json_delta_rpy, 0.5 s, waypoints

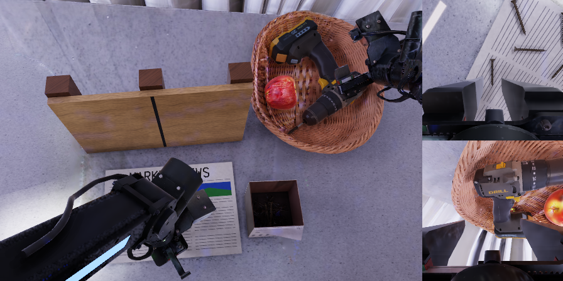R 570 -313 128, 63 9 -77, -36 91 -19, 83. L 250 81 36, 0 1 -100, 85 53 1, 25. Camera 143 0 709, 42 -1 -91, -1 -100 1

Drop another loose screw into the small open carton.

{"right": {"position": {"x": -0.1, "y": 0.1, "z": 0.0}, "rotation": {"roll": 0.0, "pitch": 0.1, "yaw": 0.0}, "grip": 1.00}, "left": {"position": {"x": -5.1, "y": 3.5, "z": -23.1}, "rotation": {"roll": 0.3, "pitch": 0.8, "yaw": -0.3}, "grip": 0.31}}
